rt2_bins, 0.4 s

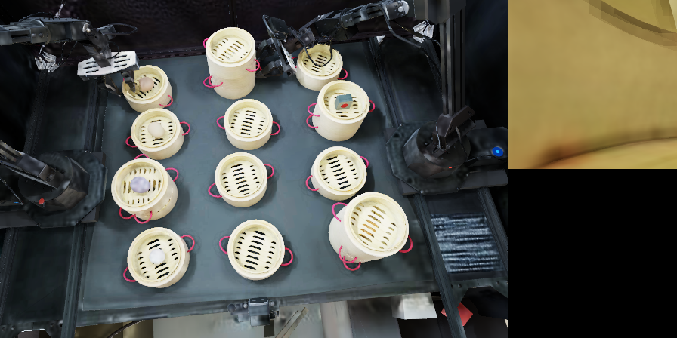R 326 -51 31, -14 86 -50, -98 -17 -1, 41. L 275 327 45, -1 -8 -100, -9 99 -8, 32. Camera -290 -3 778, 37 -2 -93, -8 -100 -2

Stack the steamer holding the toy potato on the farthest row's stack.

0 128 128 128 128 128 128 255 128 128 128 128 128 128 255
